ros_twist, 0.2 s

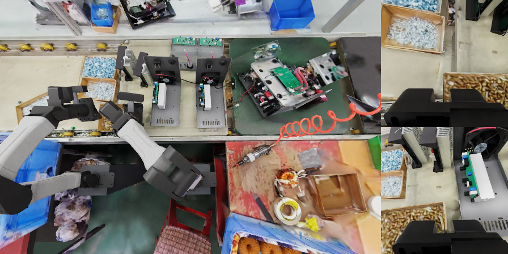R 292 23 150, 61 3 -79, -10 -99 -12, 3. L 298 219 141, 42 -11 -90, 1 -99 13, 2. Camera 82 -227 853, 23 0 -97, -1 -100 0

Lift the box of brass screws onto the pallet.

right_twist: {linear: {x: -0.008, y: -0.026, z: -0.030}, angular: {x: 0.01, y: -0.01, z: -0.01}}
right_gripper: {position: 0.000}
left_twist: {linear: {x: -0.005, y: -0.029, z: -0.027}, angular: {x: 0.00, y: -0.01, z: 0.02}}
left_gripper: {position: 0.000}
